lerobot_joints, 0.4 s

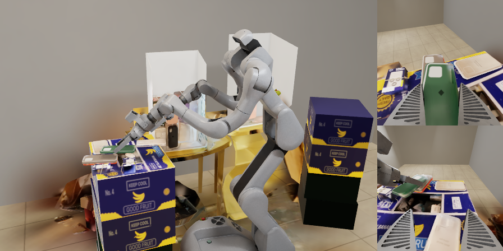R joints -81 -9 15 -153 8 -64 17, 485 -248 117, 83 17 -53, 19 -98 -1, 119. L joints 28 -7 30 -96 -38 64 46, 662 -79 75, 73 -16 -67, -21 -98 0, 83. Base. Camera 645 1653 815, -19 -92 -34, -98 21 0
{"right_j1.pos": -81.1, "right_j2.pos": -9.4, "right_j3.pos": 15.3, "right_j4.pos": -153.5, "right_j5.pos": 8.5, "right_j6.pos": -64.5, "right_j7.pos": 17.2, "right_grip.pos": 99, "left_j1.pos": 28.4, "left_j2.pos": -7.3, "left_j3.pos": 30.1, "left_j4.pos": -95.8, "left_j5.pos": -37.9, "left_j6.pos": 64.2, "left_j7.pos": 45.6, "left_grip.pos": 69, "forward.pos": 0.0, "left.pos": 0.0, "turn_left.pos": 0.0}

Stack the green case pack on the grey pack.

{"right_j1.pos": -81.1, "right_j2.pos": -9.4, "right_j3.pos": 15.3, "right_j4.pos": -153.5, "right_j5.pos": 8.5, "right_j6.pos": -64.5, "right_j7.pos": 17.2, "right_grip.pos": 99, "left_j1.pos": 13.5, "left_j2.pos": -13.0, "left_j3.pos": 28.3, "left_j4.pos": -66.4, "left_j5.pos": -33.9, "left_j6.pos": 49.3, "left_j7.pos": 40.4, "left_grip.pos": 60, "forward.pos": -0.1, "left.pos": -0.1, "turn_left.pos": 0.0}
